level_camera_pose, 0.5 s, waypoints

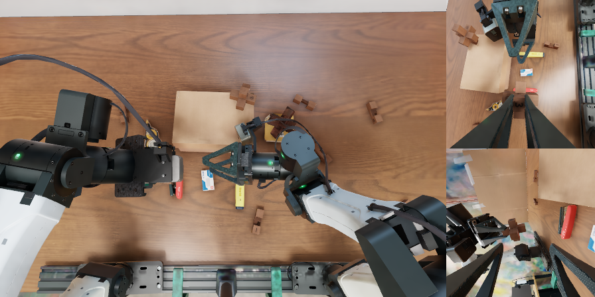R -30 555 104, -99 13 5, 12 99 -6, 72. L -120 507 90, 52 84 12, 4 11 -99, 18. Camera 705, -1 97 25, 100 1 0
R492639276401513505512599494072 L470627272552584512504511401018

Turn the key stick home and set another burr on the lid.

R520632292421550535538585464091 L472624295549584522528509404000
